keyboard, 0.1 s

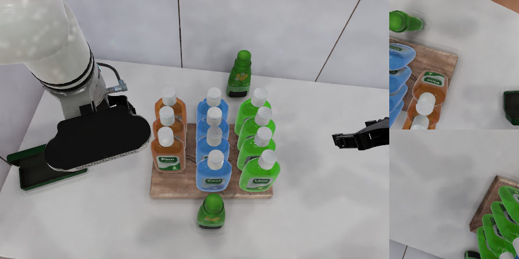R 257 448 237, -17 88 44, -93 1 -37, 56. L -144 446 256, -7 97 24, -96 -1 -28, 61. Camera 764, 0 88 48, 100 0 0

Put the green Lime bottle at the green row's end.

L> a2 f1
